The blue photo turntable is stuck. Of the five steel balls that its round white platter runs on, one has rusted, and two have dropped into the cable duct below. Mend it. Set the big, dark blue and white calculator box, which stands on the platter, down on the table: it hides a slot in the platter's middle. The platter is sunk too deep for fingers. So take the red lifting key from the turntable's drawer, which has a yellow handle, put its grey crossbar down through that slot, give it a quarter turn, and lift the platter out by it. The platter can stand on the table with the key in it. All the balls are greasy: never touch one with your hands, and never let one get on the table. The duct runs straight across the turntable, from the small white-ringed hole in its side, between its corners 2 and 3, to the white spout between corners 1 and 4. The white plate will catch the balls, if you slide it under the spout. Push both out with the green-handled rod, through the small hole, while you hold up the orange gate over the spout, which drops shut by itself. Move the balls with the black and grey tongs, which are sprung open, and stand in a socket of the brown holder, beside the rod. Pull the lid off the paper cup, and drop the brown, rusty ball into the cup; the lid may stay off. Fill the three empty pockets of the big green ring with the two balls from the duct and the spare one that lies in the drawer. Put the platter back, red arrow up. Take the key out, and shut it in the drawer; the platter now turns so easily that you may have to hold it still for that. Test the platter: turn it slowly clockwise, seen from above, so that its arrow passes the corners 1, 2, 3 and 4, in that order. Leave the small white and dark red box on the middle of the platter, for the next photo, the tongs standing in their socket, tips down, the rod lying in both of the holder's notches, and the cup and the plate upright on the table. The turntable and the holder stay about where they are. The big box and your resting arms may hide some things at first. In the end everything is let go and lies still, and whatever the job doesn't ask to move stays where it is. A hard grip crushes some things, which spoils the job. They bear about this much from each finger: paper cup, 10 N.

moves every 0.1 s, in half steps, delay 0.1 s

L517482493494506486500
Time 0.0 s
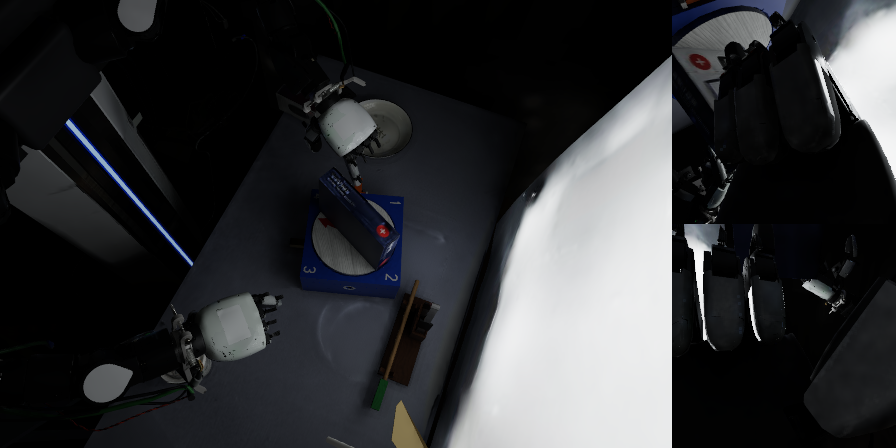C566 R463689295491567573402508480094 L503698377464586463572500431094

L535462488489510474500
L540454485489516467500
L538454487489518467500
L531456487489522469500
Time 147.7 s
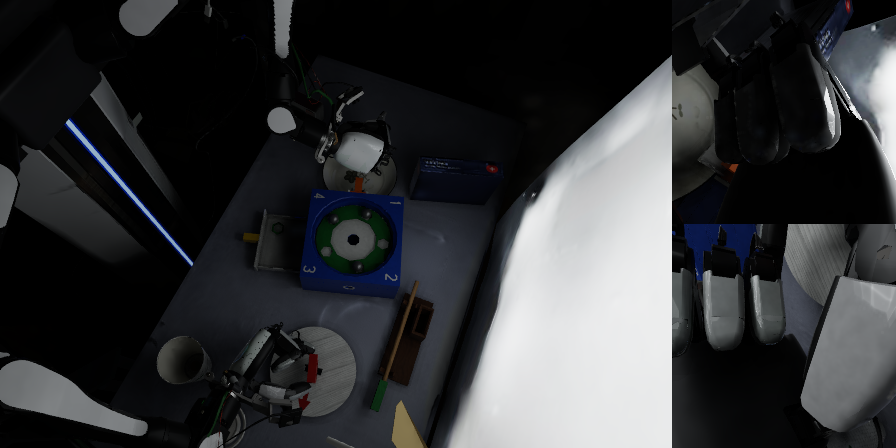C566 R489722276553584497492501400049 L523707400518586548581515444034

L498514499
L499510497500500500464
L499504497500500500464
L500502500500500500475
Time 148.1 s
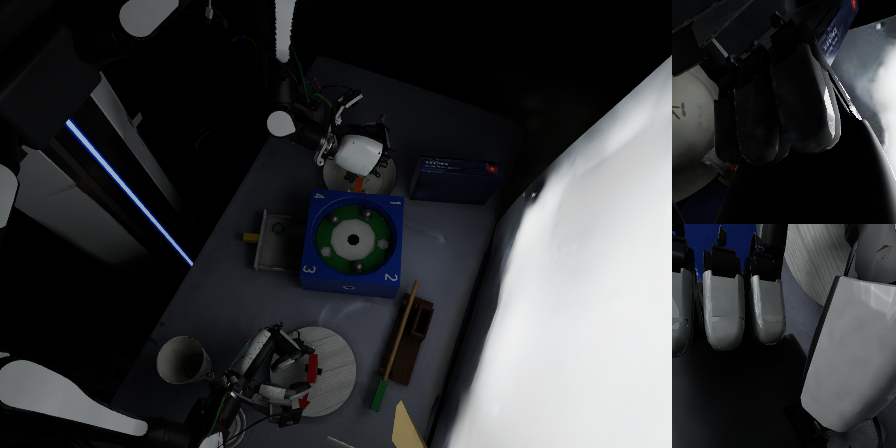C566 R489722276553584497492501400049 L522709400518586548581515444030

L500500500500500500475
L500500500500500500475
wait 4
L500488500
L500476500
L500446500
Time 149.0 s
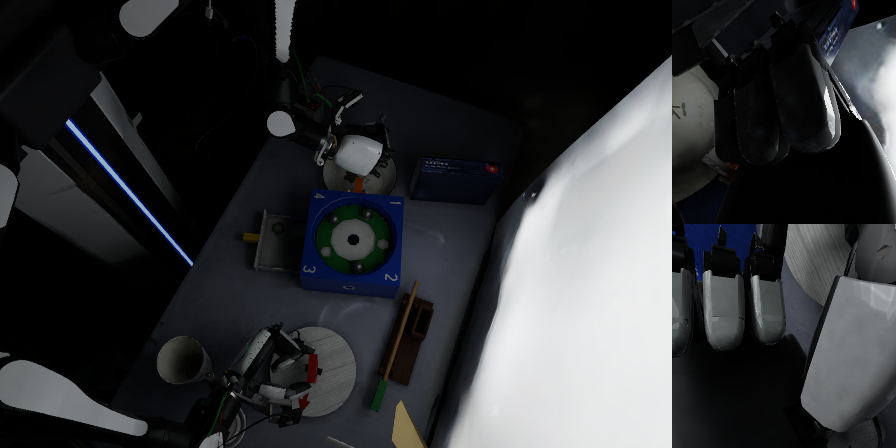C566 R489722276553584497492501400049 L522709400517586549581516444030

L502420501
L499406489497502497490
L494404479497506495490
L483430455495512494490
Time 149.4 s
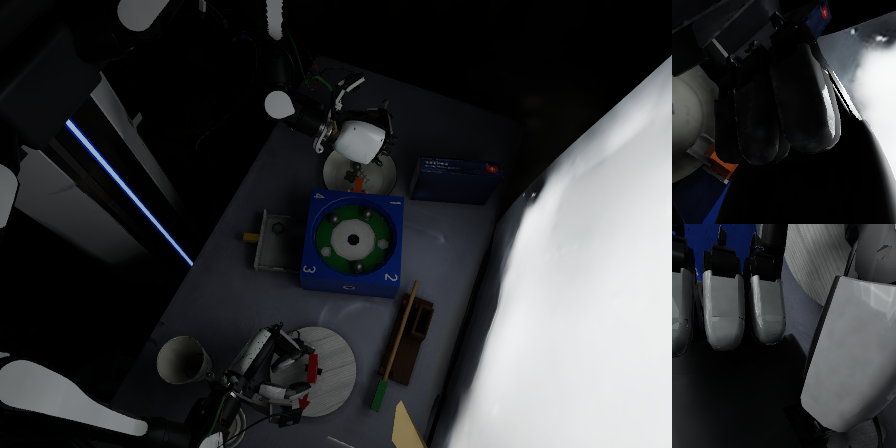C566 R489722276553584497492501400049 L522694399519585550581516443030

L475454440494516494490
L471468430495520494490
L479482452497514497490
L482486450497512495490
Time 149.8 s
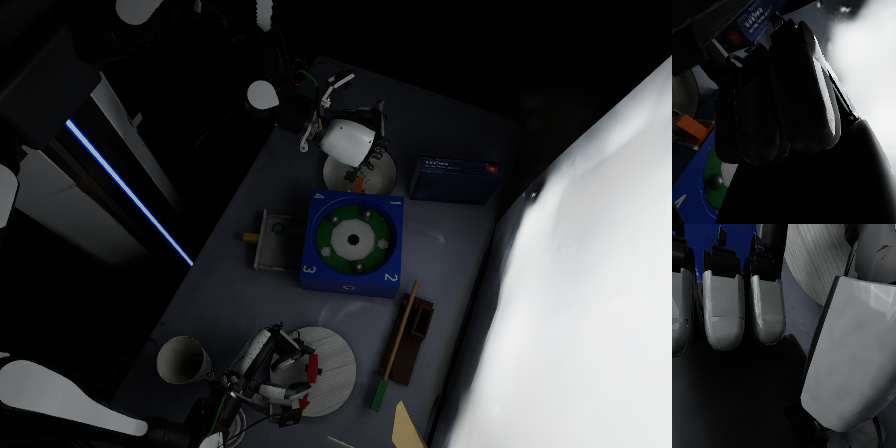C566 R489722276553584497492501400049 L519685389527585546575511435030

L479484441498514493490
L475480425496520492490
L478488443497516497490
L478492443497516495490
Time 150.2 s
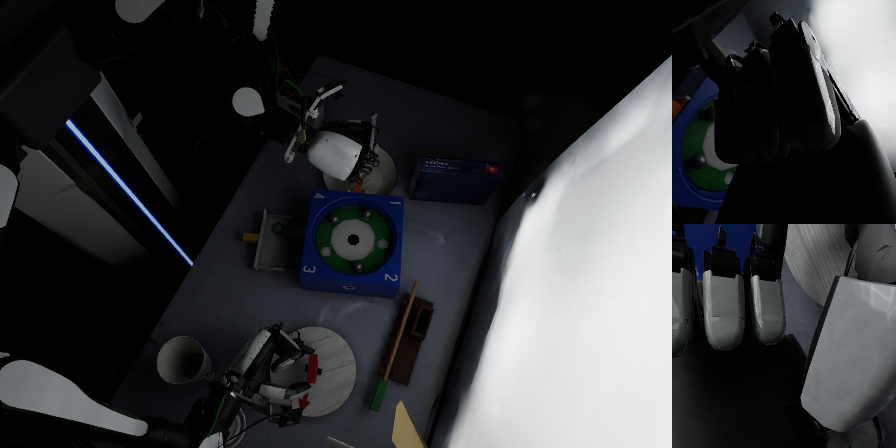C566 R489722276553584497492501400049 L515683379534584542569508428030

L477490438498516493490
L473490425498520493490
L478496443499514497490
L479496441497514495490
